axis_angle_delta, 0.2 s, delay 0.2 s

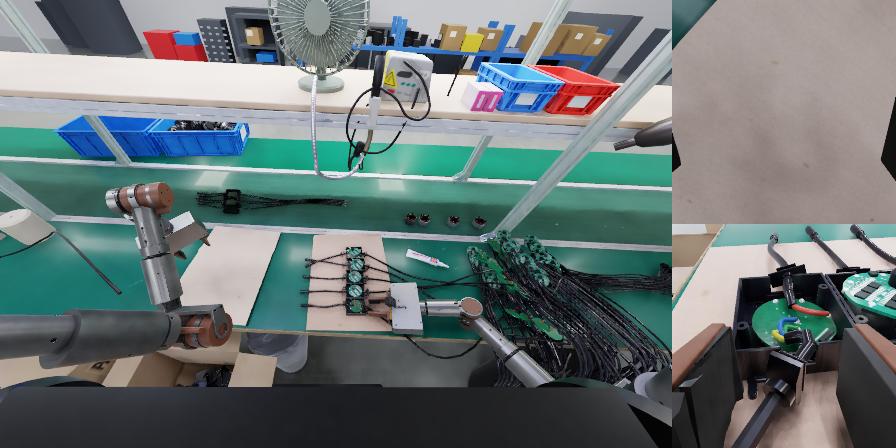R 421 -144 28, 11 94 -31, 99 -12 -1, 33. L 571 447 125, 26 0 -97, 59 -79 16, 72. Base. Head 0 49. Camera 150 0 720, 67 -3 -74, 0 -100 4

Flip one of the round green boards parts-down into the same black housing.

right position: -0.1 0.0 0.9; rotation: -0.34 -0.82 0.46 0.1; gripper: 3.3
left rotation: -0.29 0.53 -0.80 0.1
